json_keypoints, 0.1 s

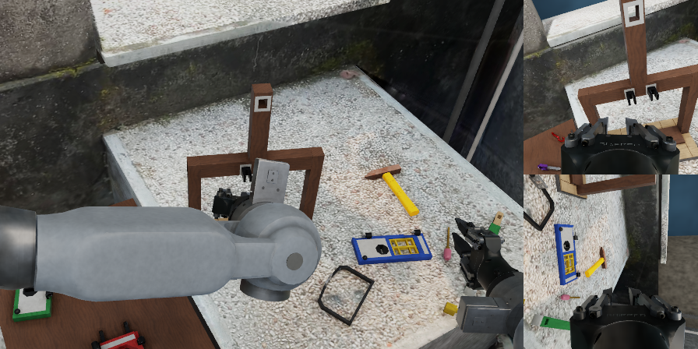R 578 -410 185, 94 0 -35, 35 0 94, 25. L 631 -39 216, 82 10 -56, -1 -98 -19, 27. Camera 2 3 869, 71 -10 -69, -7 -100 7
{"right": {"points": [465.8, -409.3, 226.7, 570.2, -409.5, 163.5, 586.1, -409.5, 205.9]}, "left": {"points": [532.5, -51.6, 283.2, 631.1, -62.2, 211.8, 631.4, -16.4, 220.6]}}

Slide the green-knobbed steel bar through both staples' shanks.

{"right": {"points": [465.8, -409.4, 226.6, 570.1, -409.5, 162.9, 586.2, -409.6, 206.1]}, "left": {"points": [494.9, -5.3, 258.5, 587.1, -15.1, 178.8, 596.7, 26.2, 198.6]}}
